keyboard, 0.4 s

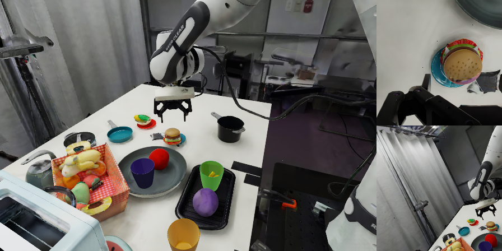R -61 447 761, 1 100 4, -99 1 -11, 88. Camera 563, 0 52 85, 100 0 0

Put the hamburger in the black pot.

> d1 x1
